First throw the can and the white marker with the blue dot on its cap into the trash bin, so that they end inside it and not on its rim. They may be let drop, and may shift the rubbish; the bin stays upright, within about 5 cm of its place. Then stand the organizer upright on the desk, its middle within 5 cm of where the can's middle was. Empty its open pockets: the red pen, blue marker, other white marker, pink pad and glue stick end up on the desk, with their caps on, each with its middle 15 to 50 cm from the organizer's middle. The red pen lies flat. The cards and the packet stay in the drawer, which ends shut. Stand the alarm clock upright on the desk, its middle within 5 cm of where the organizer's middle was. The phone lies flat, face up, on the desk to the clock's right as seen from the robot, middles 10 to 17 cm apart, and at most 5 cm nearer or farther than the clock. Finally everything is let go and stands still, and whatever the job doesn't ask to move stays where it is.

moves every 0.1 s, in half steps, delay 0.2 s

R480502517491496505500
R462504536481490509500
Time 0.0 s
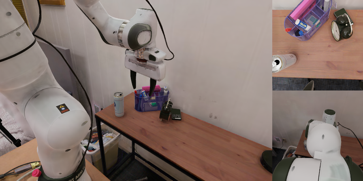C529 R510595418499600510576507436088e447477333

R451508553477488510500
R458510552477490510500
R460516543477490510500
R457516545477488510500
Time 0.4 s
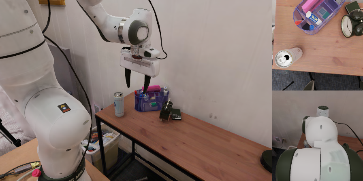C529 R501597426491600495581504441088e453478341

R457520545478488511500
R459522544478488511500
R462524544477490510500
R460524545475490508500
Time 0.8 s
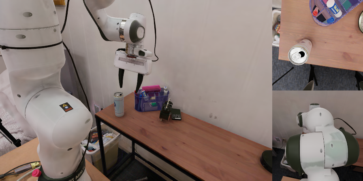C529 R491601435485596478586502448088e462482354

R463522543478490508500
R472518535482490507500
R478514527487492506500
R488506516491496502500
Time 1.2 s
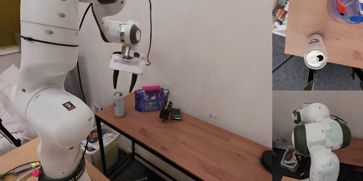C529 R483607443481591463589501455088e469489368

R491504514494498502500
R491506511494496502500
R486510515493496504500
R489508515493496501500
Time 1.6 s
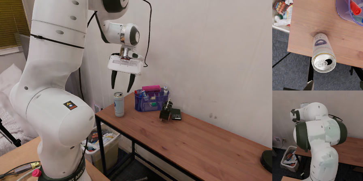C529 R480608445479588458590501457088e472493374

R494504511494498502500
R492502509496498501500
R491506511494498502500
R491506511494498502500
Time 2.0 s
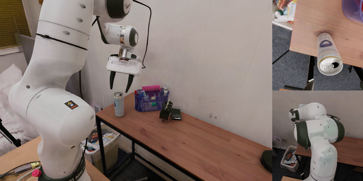C529 R478610447479586453591500459088e473496378

R497502508
R503498503
R503496500
hold
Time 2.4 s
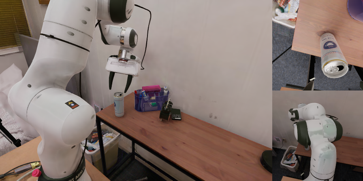C529 R477611449478585451592501460088e474499381

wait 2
R500516500
R500532500
R498548501
R500548503
R500526503
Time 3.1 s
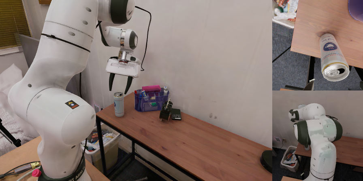C529 R477616449478584451592500460088e475500382

R500522503
R501524502
R500530500
R500520500
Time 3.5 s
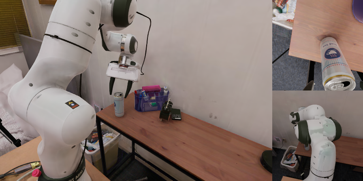C529 R477621449478584451592500460088e476502384

R500512503
R500512503
R501518502
R501520502
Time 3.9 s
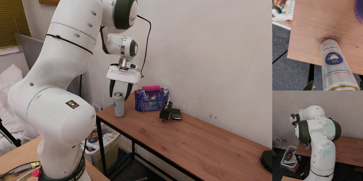C529 R477624449478584451592500460088e476504385

R501518502
R498514501
R498508501
hold
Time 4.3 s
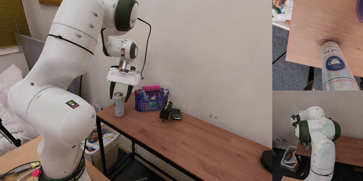C529 R477627449478584451592500460088e477505386

hold
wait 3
R500502500502500499460
R500500500502500499460
R502500499500500500469
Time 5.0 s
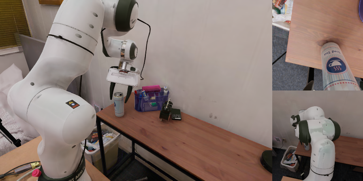C529 R477628449478585451592500460074e477505386

R502498499500500500488
R500498500500500500489
R500498500500498500489
R500476500
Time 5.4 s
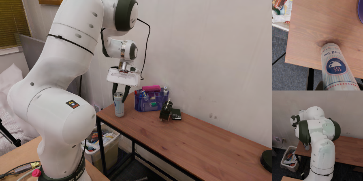C529 R477628449479585452592500460054e476504386

R500454500
R499454498
R496472498
hold
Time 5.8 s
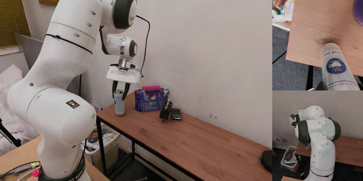C529 R477621449480585452592499461054e476503385

hold
hold
hold
hold
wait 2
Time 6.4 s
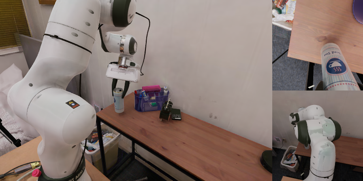C529 R477621449479585452592500461054e475502384

R482500521505502496490
R462500541510504494490
R447500554513506491490
R450502552512506489490
R457502551513506491490
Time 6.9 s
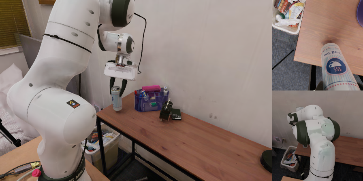C529 R470620456481588457591499458054e473502385

R455506552513506491490
R452510552512506489490
R454514551512504489490
R454518551512504489490
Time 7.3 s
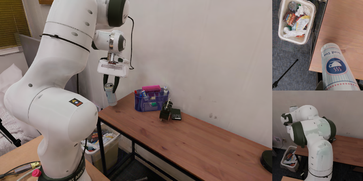C529 R460621467485593466589497454054e469502387

R457522551513506491490
R458528550513506491490
R460532548515504490490
R463538546514504488490
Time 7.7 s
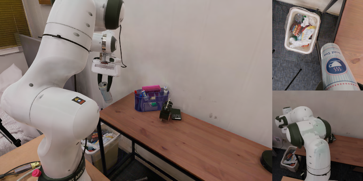C529 R451625477490596475587496450054e465505391

R464542544512506489490
R467550542512506489490
R469552540515504490490
R471556536515504490490
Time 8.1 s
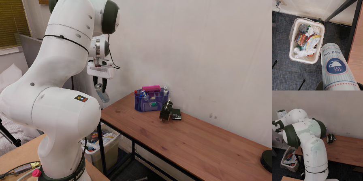C529 R443633486496599484584495447054e461510396

R474556534513506491490
R479560531512506489490
R480562528514504488490
R480564526514504488490
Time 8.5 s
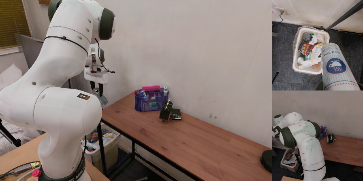C529 R437645492502600494582495443054e456517401

R483566526515504490490
R488566523515504490490
R489566520515506490490
R488566516515506490490
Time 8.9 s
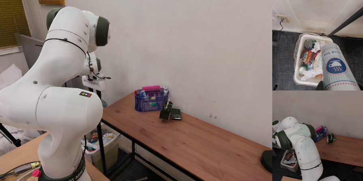C529 R433659497509600503580495440054e450524405

R489568518515504490490
R492568518515504490490
R493568517513504491490
R493568514515504490490
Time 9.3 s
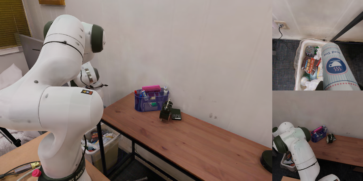C529 R431673499515598512577495436054e444534409

R495568512515504490490
R495568512515504490490
R495568512515506490490
R498568513515504490490
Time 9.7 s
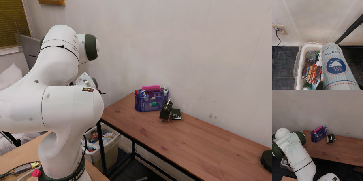C529 R429687501522596520574497433054e436545411

R495568510515504490490
R498562510513504491490
R501550510512502492490
R499540508510502494490
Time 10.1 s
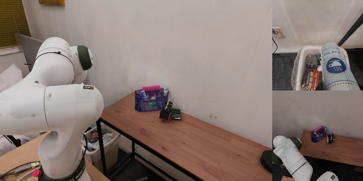C529 R429701502529592527572498430054e429558411

R501520507507502496490
R500516506506500498490
R500514506506500498490
R501520504505500496490
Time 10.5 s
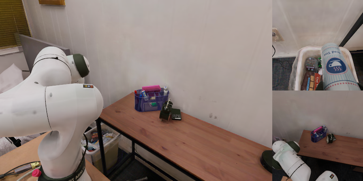C529 R429707502532590531570499429054e425567409

R497518503505500496490
R498512504
R501510504505500496490
R498514504
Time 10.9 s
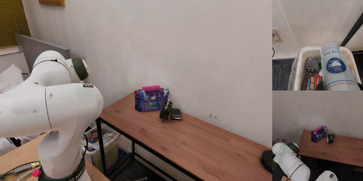C529 R429711502534588532570499428054e424571408

R497514503506500498490
R498506504
R501500504
R498496504
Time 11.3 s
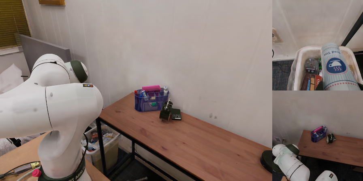C529 R429714502535587534569500428054e423573408

hold
hold
hold
R498498501500500500514
R498498501500500500514
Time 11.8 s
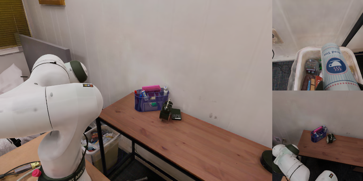C529 R429714503535587535570500428054e423574408

R498498501500500500510
hold
hold
hold
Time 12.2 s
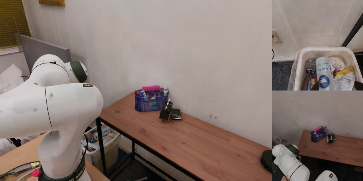C529 R429714503535587535570501428067e423574408

R502488499
R500476500
R502442499497498503500
R500416497492494507500
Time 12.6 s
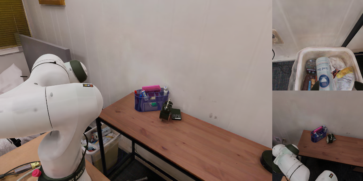C529 R429712503535587535569500428067e423569408

R505398493489492509500
R506398492491492511500
R509406489491494511500
R506408489491492511500
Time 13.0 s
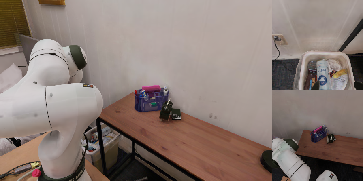C529 R429692504530590531573500431067e426552409

R509404489489492509500
R511402491491494508500
R511404488489494509500
R512404489489492509500
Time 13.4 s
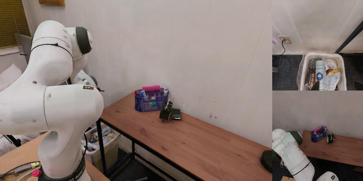C529 R431672502523594527576501435067e434533407

R518406487491492511500
R519406489492494509500
R517406486491494511500
R518404487489492509500
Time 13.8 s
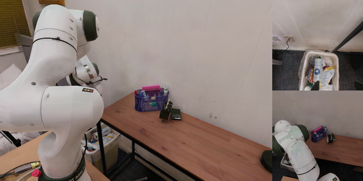C529 R435652501515596522579502439067e444518401

R519404489489492509500
R521406490491492508500
R510446494495496507500
R503484495
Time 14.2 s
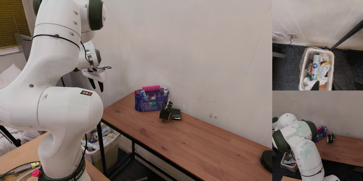C529 R438632499508598516582502443067e450507395

R496514498
R498508504
R504498505
hold
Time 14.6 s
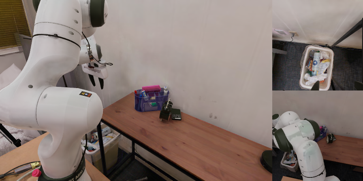C529 R438630498506599516582504443067e452505393

hold
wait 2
R527488495500500500466
R553476488500500500466
R569466482500500500479
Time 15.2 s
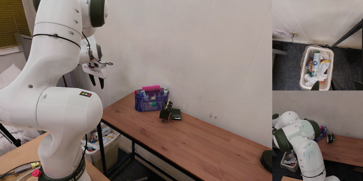C529 R440630498507599516582503443054e453504392

R562468480
R555474481
R561476481
R564476482
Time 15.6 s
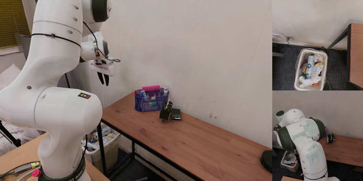C529 R454623495507598516582503443033e457500387

R559476480
R559478480502500499500
R562478480
R564480482505500496500
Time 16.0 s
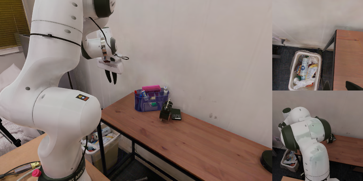C529 R468618491508598516582503443033e461496382

R565482483507502496500
R565484480509502495500
R565486480508500493500
R566488482508500493500
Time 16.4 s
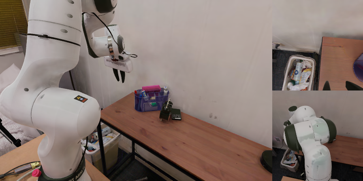C529 R482615488511597520581503442033e463493378

R565490483508502493500
R568492483509502495500
R568492483509502495500
R568494483508500493500
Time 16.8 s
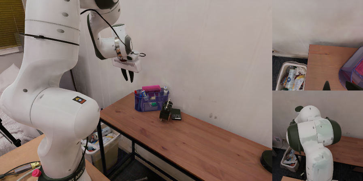C529 R496612484516596525581502441033e466491374

R568496483508500493500
R568498486508502493500
R569500485508502493500
R569502488508502493500
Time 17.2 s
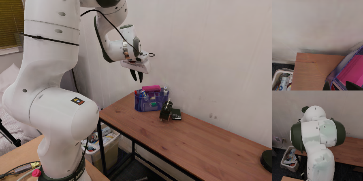C529 R510611481520594529580502440033e468491372

R567504489509500495500
R570506489509500495500
R570508489508502493500
R563508493506502495500
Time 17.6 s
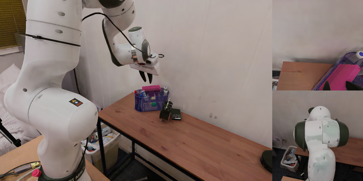C529 R525612478524591534579502439033e472492371

R553508497506500495500
R544506499505500496500
R523504499
R517502501503500497500
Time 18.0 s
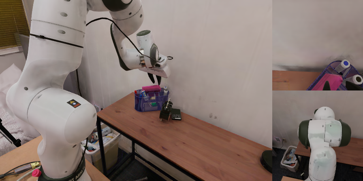C529 R537613476528589537579501438033e475493372

R520502501
R526504499
R521504500502500499500
R514502504
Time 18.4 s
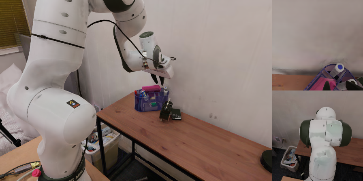C529 R541614475529588538578501438033e477494373

R514504501504500499500
R516504500
R516504500
R508502501
